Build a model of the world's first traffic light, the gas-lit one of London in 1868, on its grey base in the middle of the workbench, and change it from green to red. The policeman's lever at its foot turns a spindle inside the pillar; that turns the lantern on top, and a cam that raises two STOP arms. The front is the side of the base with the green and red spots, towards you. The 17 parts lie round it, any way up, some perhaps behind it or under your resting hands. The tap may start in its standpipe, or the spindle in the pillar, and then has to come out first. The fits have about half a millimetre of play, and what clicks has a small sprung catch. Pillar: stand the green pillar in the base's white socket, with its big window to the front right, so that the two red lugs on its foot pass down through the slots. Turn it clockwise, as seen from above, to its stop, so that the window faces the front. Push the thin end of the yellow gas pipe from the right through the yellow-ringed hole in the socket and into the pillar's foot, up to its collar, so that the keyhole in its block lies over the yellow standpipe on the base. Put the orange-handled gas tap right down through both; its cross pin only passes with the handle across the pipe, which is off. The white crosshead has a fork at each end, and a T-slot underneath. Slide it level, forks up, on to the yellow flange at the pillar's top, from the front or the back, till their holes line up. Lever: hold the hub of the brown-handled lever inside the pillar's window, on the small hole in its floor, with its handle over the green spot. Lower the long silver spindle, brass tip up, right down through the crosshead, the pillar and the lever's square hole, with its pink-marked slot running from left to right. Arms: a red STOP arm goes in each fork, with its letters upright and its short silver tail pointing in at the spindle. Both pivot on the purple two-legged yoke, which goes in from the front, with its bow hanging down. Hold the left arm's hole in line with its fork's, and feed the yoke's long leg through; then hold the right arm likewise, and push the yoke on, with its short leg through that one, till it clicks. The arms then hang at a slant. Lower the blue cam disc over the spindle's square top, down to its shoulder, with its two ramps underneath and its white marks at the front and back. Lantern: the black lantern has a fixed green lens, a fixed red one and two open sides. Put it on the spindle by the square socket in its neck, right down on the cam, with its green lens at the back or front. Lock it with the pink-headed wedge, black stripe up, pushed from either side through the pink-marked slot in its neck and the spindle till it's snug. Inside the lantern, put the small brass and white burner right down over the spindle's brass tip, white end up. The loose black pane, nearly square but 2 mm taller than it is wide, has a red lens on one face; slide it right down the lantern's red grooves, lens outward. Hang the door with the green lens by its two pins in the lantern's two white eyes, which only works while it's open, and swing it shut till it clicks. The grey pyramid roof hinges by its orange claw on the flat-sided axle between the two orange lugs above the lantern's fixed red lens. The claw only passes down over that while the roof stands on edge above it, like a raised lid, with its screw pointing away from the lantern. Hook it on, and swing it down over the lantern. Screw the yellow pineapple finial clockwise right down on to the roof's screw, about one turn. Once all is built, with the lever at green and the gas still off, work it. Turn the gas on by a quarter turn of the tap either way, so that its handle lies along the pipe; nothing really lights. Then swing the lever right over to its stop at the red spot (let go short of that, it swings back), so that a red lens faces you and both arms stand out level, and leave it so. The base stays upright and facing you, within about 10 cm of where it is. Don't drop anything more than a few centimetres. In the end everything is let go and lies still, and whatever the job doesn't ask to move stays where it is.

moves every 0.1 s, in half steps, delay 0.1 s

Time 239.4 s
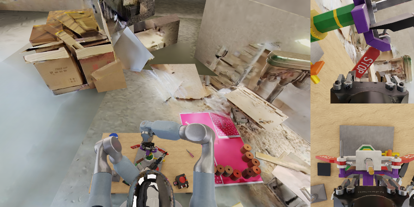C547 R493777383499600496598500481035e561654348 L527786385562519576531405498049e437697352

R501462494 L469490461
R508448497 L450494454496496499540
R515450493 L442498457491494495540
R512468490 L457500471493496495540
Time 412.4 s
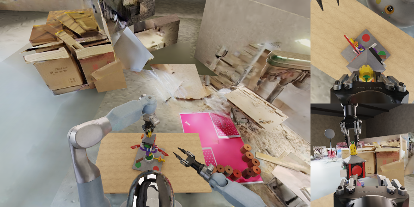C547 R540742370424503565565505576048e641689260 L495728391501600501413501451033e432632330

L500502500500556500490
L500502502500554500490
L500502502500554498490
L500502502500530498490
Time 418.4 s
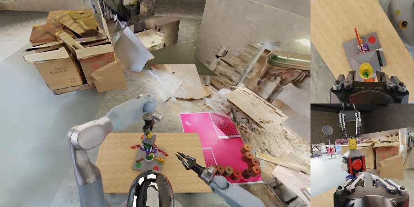C547 R542748366425508566566509575012e641689256 L494725391500600500446501416048e435628326

R505540471488502498500 L504472501
R510550462485502496500 L504466497e495498497
R512560453484502499500 L504456501e495496495
R505538469490500500500 L502472502
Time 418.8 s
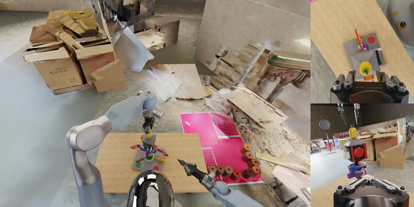C547 R544757359426515566567514573000e640689251 L495719391500600500446500416048e435627325

R509540470489500498500e494506477 L500488502
R512550462485500496500e493508471
R515558457483502497500
R508536472490502500500
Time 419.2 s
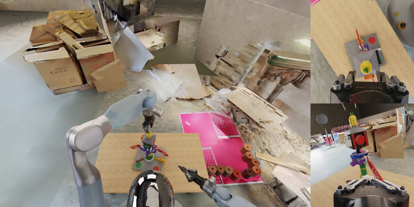C547 R546766352427522564568520571000e639689247 L495716391501600501446501416048e435627325

R507542470488502498500
R510554464485502496500
R513564457483502497500
R508542474488500498500
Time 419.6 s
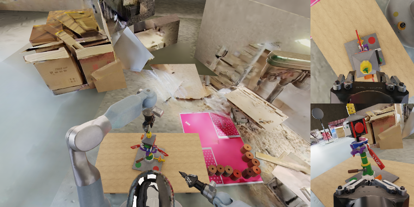C547 R548775345428529563569525568000e639689247 L495716391501600501446501416048e435627325

R498546490488500498500
R491562495483502497500e512506561
R491572493479502495500e511504577
R483560517483502497500
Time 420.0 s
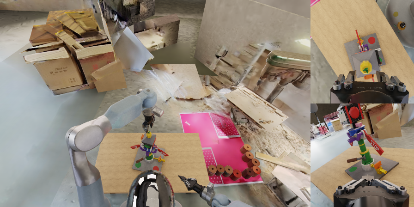C547 R548786343429537560570531564000e640689257 L495716391501600501446501416048e435627325

R472548539488500498500
R465544544488498498500
R479530522491498497500
R480524526495498497500
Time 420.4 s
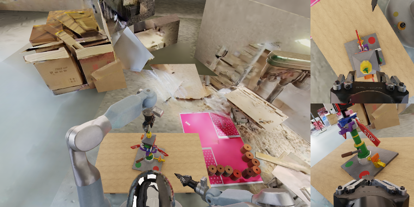C547 R542795350430543557571536560000e639688284 L495716391501600501446501416048e435627325

R475528547493502497500
R463524559494500499500
R477516534e488516536
R480518536496498499500e487518531
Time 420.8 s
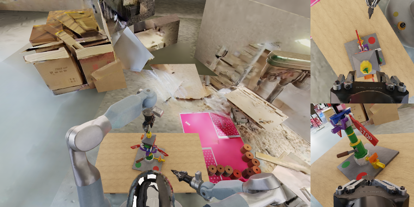C547 R537800359431546555572538558000e635689300 L495716391501600501446501416048e435627325

R475528547491500497500
R464522555496500499500
R478516536
R485516529496500499500
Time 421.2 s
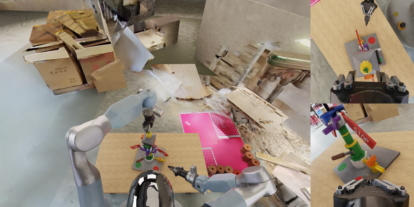C547 R531804367431549554572540556000e631692308 L495716391501600501446501416048e435627325

R485518529
R483512529498498498500
R487512520
R489506518498500500500
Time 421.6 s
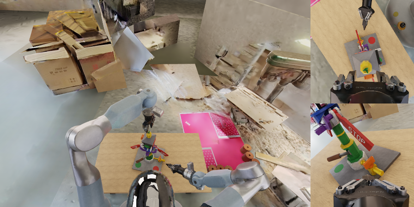C547 R528807373432551552573541555000e628694314 L495716391501600501446501416048e435627325

R490506514
R492506512
R493506509498500500500e485496521
R493506509e485494521
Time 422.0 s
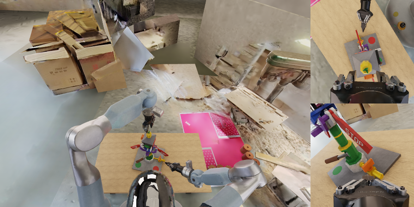C547 R527808376432552552573542554000e626694317 L495716391501600501446501416048e435627325

R493504509
R495506509498500498500
R497504507
R497498505
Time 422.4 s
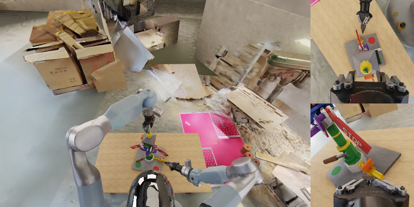C547 R526809377432553551573542553000e624694320 L495716391501600501446501416048e435627325

hold
hold
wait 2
R488510510
R477518520
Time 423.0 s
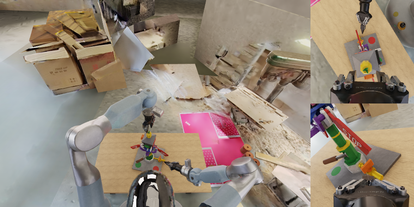C547 R525810378432553551573542553000e623694321 L495716391501600501446501416048e435627325

R474524525
R476526524
R479520518
R482512511
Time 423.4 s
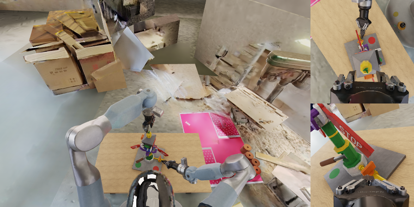C547 R519813382432553551573542554000e618698326 L495716391501600501446501416048e435627325

R485506505e479500522
R484502501e481496519
R486502500
R486502500
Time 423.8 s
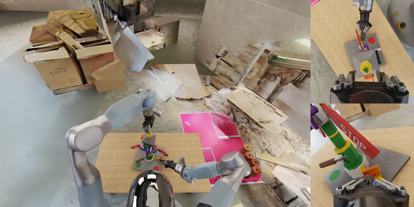C547 R516814383432553551573542553000e614699330 L495716391501600501446501416048e435627325

R492502501
R492500503
R493502505
R491502508
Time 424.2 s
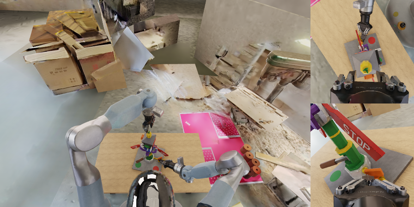C547 R514814384432553551573542553000e613699331 L495716391501600501446501416048e435627325

R495502509
R496502511e486496512
R496502511e486496512
R499502506
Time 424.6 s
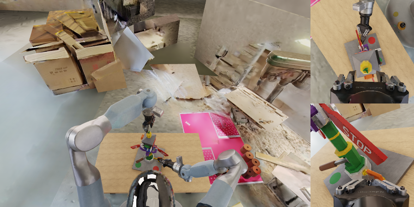C547 R512814385432553551573542553000e611699333 L495716391501600501446501416048e435627325

R504502501
hold
hold
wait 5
R507496493 L475488510505504495460
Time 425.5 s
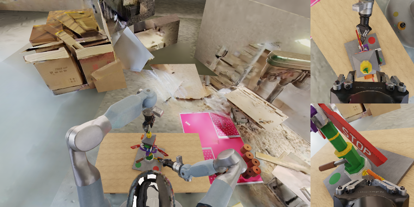C547 R512814386432553551573542553000e611699333 L495716391501600501446501416048e434626324

R512490484 L451476520511510490460
R512488478 L439472522510510488464
R524478472 L437496513512514486484
R537470467 L435518509513516484500
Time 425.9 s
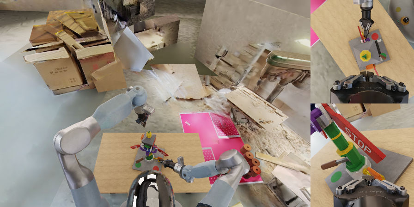C547 R515812383432553551573542553000e614696331 L486712395508599508441511420002e423627320

R530474475 L449524496508512487500
R530470471 L464538488506510489500
R538464463 L469552485510512488500e442514469
R548462458e555474428 L464562480508512488500e438522470
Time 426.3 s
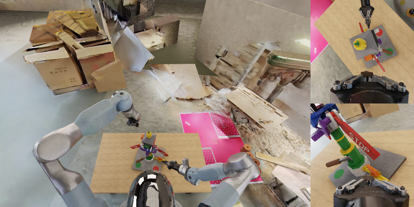C547 R523806377432553552573542553000e621691323 L476717396520597515436524428000e407630315

R526474471e538488447 L477542482503508495500
R524472476 L483544483503508493500
R535464468 L481556485509510490500
R548462462 L472570476506510489500
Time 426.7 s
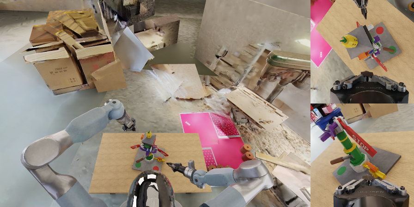C547 R531800371432553551573542553000e629686312 L471726394527594519432533434000e398634310

R526474475 L486548478503508493500
R505488493 L485548480503506493500
R496496499 L481558483506510489500
L473574474504510489500
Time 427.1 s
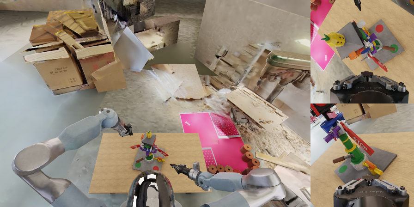C547 R536796367433553551574542553000e634683302 L466736392534591523431541440000e388641306

L475572474506510489500
L479570473506512489500e449562476
L477572473506510489500
L484570476506510487500
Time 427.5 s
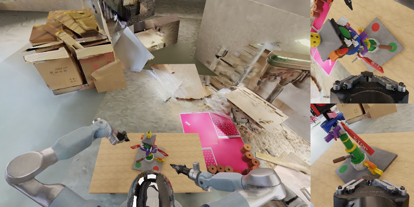C547 R536796367432553551573542553000e634683302 L460749389542587526430549449000e378653301

L484572476506510487500
L482572477506510489500
L488574476504508489500
L497576480504508489500
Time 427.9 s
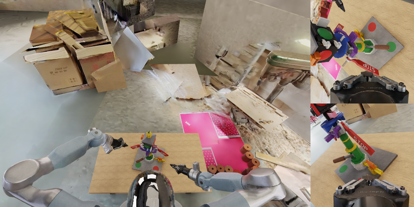C547 R535796367432553551573542553000e634683302 L457763386551581528431559458000e372663297

L497576482503508491500
L501578484503506493500
L508578487503506493500
L510576486501506494500
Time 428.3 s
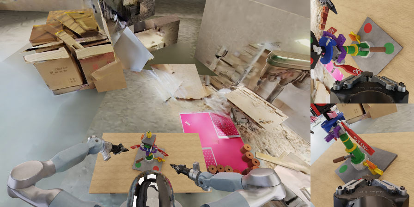C547 R535796367432553551573542553000e634683302 L457777383558576528432565465000e371670299

L514574489501504496500
L519574493503504495500
L523566492501504496500
L513544494
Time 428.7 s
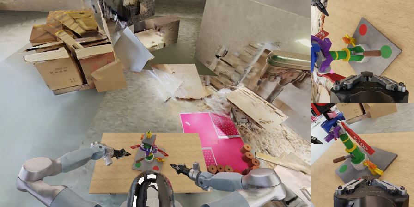C547 R535796367432553551573542553000e634683302 L460791382562573528434568469000e373676306

L513534496502502498500
L514532500
L513534496500502498500
L512526498
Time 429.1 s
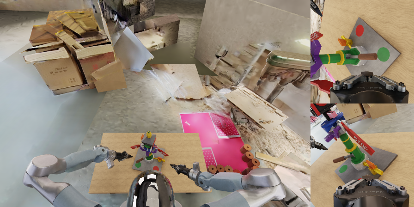C547 R535796367432553551573542553000e634683302 L463798381563572528434569470000e375679311

L508522499502502498500
L508518499
L506516499
L508512499
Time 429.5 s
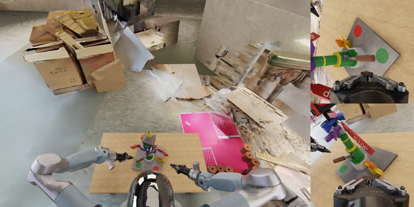C547 R535796367432553551573542553000e634683302 L464802381564571528435570471000e376682314

L508512499
L508512499502502500500
L506510499
L504506499
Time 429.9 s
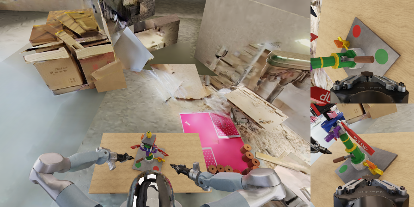C547 R535796367432553551573542553000e634683302 L465805381564571528435570472000e377683315

L504502499
L504500499
L504500499
L504502499
L504500499
hold
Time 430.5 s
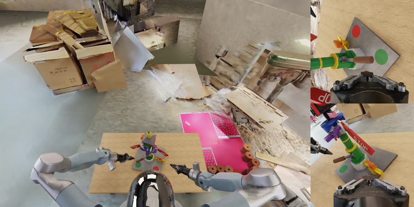C547 R535796367432553551573542553000e634683302 L465805381565571528435570472000e378683316

hold
L513514504
L526526508
L530534509
L528534510
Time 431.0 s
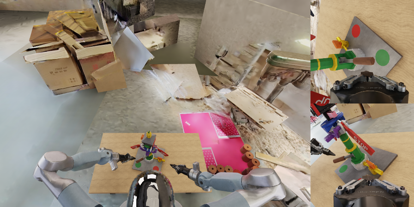C547 R535796367432553551573542553000e634683302 L468808382565571528435571473000e380685319

L526522496
L523512480
L524504463
L529502455
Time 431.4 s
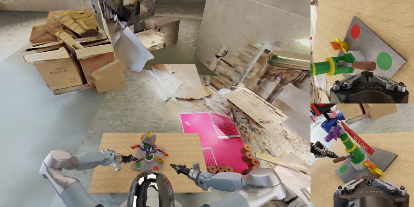C547 R535796367432553551573542553000e634683302 L473812382564571529435571473000e382688322

L531502452
L533502454
L537502457
L542502459
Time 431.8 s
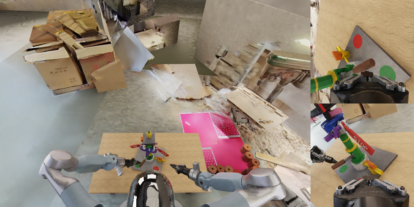C547 R535796367432553551573542553000e634683302 L479812374564571529435571473000e382688322

L547500466
L550498471
L553496477
L553496479
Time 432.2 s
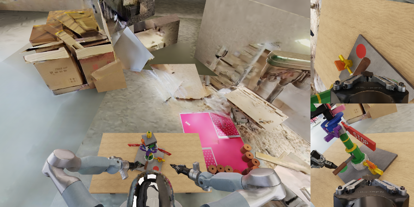C547 R535796367432553551573542553000e634683302 L487812369564571529434570473000e384689325

L550496486
L543498491
L534498494
L519498495e505510503
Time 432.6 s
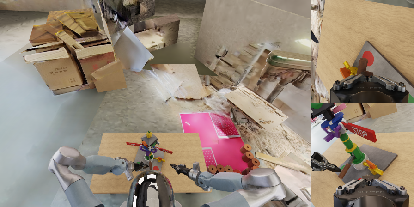C547 R535796367432553551573542553000e634683302 L496811368564571529435570473000e388691328

L517498495
L518498497
L518498499
L516500499
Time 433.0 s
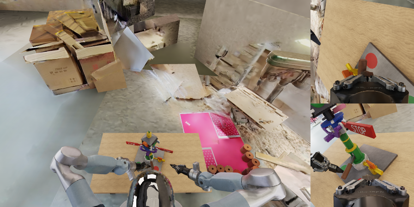C547 R535796367432553551573542553000e634683302 L499811368564571529435570473000e389692330

L514500500
L514500500
L516500499
L512500500
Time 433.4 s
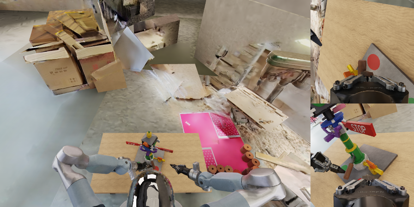C547 R535796367432553551573542553000e634683302 L501811368564571529434570472000e391693331

L508500499
L504498499
L504498499
hold
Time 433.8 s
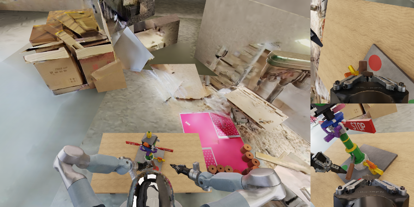C547 R535796367432553551573542553000e634683302 L503811368564571528435570473000e392693331

hold
L506500499
L510500500
L511500502
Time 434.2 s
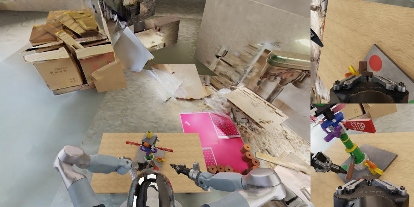C547 R535796367432553551573542553000e634683302 L503811368565571528435571473000e392693332

L511500504
L511500504
L511500504
L509502505
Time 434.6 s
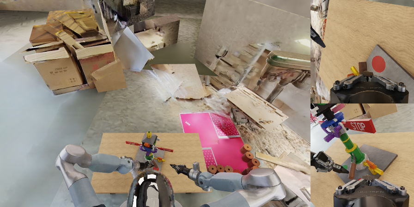C547 R535796367432553551573542553000e634683302 L506810369565571528435571473000e393694333

L509502505
L509502505
L509502505
L509500507
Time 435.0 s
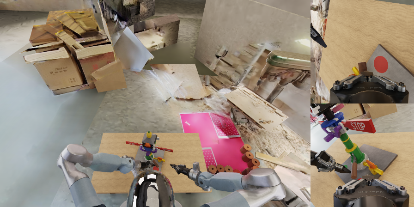C547 R535796367432553551573542553000e634683302 L507810370565571528435570473000e395694334

L511498506
L500500500
L500500500
hold
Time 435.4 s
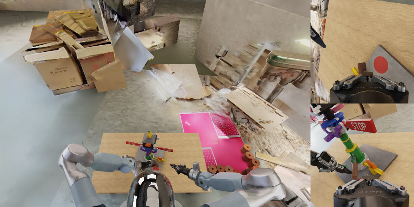C547 R535796367432553551573542553000e634683302 L508811370564571528434570472000e395694335

hold
hold
L493496495
L484494490
L469476483
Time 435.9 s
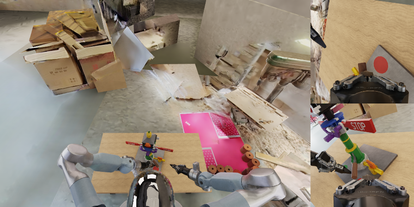C547 R535796367432553551573542553000e634683302 L507811370565571528435571473000e394694334

L462464480
L471470485
L483486472
L490496463
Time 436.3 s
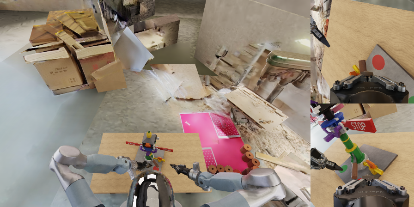C547 R535796367432553551573542553000e634683302 L501805367565570529435571473000e389690329

L492498463
L493498471
L492500477
L493500481
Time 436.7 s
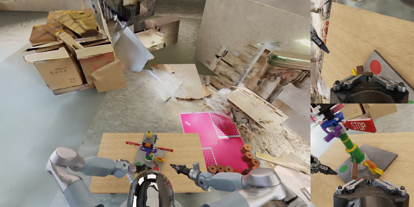C547 R535796367432553551573542553000e634683302 L500804361565571528435571473000e386689327

L493500485
L493500485
L493500485
L495500485
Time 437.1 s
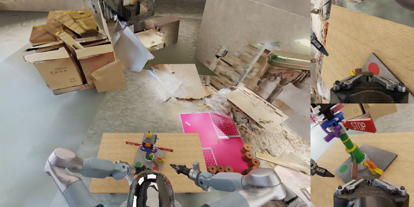C547 R535796367432553551573542553000e634683302 L500804358565571528435571473000e385689325

L496500488
R500500500500500500540 L497502492498500502540
R500500500500500500540 L495502497498500502540
R500500500500500500540 L498500498498500500540
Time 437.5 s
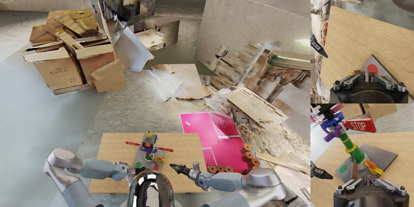C547 R535796367432553551573542553017e634683302 L499804357564571528434570472018e385689325

R500500500500500500540 L499500496498500500540
R500500500500500500540 L498502498500500500540
R500500500500500500540 L498502498500500502540
R500500500500500500538 L498502498500500502535
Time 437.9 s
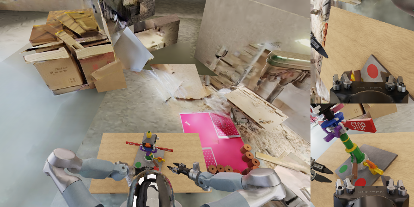C547 R535796367432553551573542553073e634683302 L499804357564571528434570472075e385688325

R500500500500500500524 L499502496498500500522
R500500500500500500512 L500500498498500500510
hold
hold
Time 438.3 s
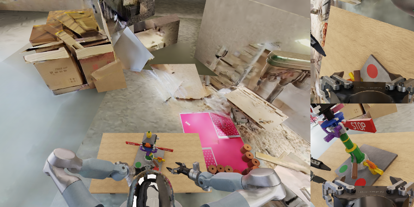C547 R535796367432553551573542553103e634683302 L499804356564571528434570472103e385688325

hold
hold
hold
hold
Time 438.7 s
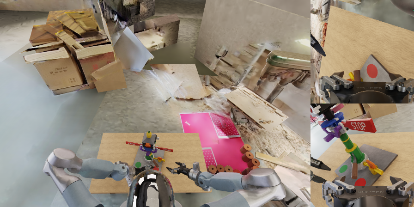C547 R535796367432553551573542553103e634683302 L499804356564572528434570472103e385688325

hold
hold
hold
hold
